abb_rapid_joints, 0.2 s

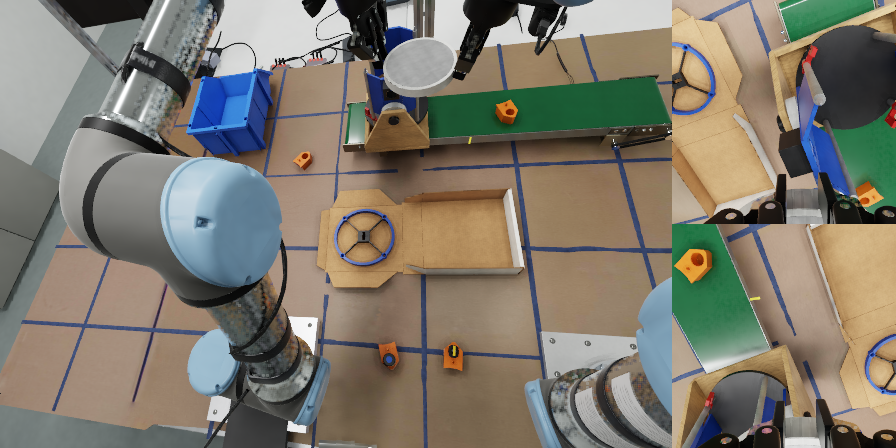R joints 102 -82 79 -95 -80 123, 539 -76 363, 7 21 -98, -95 32 0, 24. L joints -100 -110 -63 -98 78 279, 590 78 362, -8 -21 -97, 95 -31 -1, 25. Camera -2 2 859, 40 24 -89, 9 -97 -22
T_ROB_R: MoveAbsJ [102.0,-81.9,79.1,-94.9,-80.2,122.7], vmax, fine, tool0;
T_ROB_R: g_MoveTo 24.0;
T_ROB_L: MoveAbsJ [-100.4,-110.5,-63.2,-98.4,77.5,278.6], vmax, fine, tool0;
T_ROB_L: g_MoveTo 24.6;

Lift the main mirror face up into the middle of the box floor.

T_ROB_R: MoveAbsJ [102.1,-84.9,82.1,-95.3,-80.4,124.3], vmax, fine, tool0;
T_ROB_L: MoveAbsJ [-102.0,-109.4,-64.2,-98.5,77.7,278.9], vmax, fine, tool0;
T_ROB_L: g_MoveTo 24.4;
